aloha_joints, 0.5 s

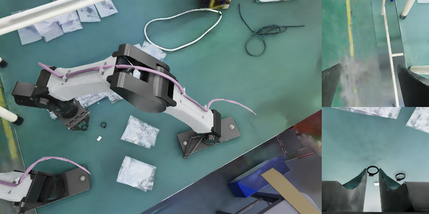R joints 65 129 103 -57 2 38, 171 138 30, 9 9 -99, 44 -90 -4, 18. L joints 60 94 106 -64 46 44, 276 534 320, 84 2 -55, 1 -100 -2, 87. Camera -113 -37 709, 36 -14 -92, -33 -94 1
[1.055, 1.636, 1.857, -1.124, 0.808, 0.762, 1.00, 1.127, 2.256, 1.795, -0.995, 0.043, 0.672, 0.21]

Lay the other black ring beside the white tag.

[1.055, 1.636, 1.857, -1.124, 0.808, 0.762, 1.00, 1.136, 2.275, 1.780, -0.954, 0.105, 0.674, 0.41]
